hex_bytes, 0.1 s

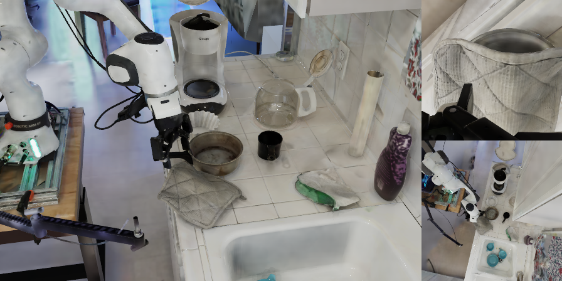R -91 770 976, 15 98 -9, 50 0 86, 84. Camera 870, 0 59 81, 100 0 0

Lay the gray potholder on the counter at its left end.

7FD7FE89C800800800000
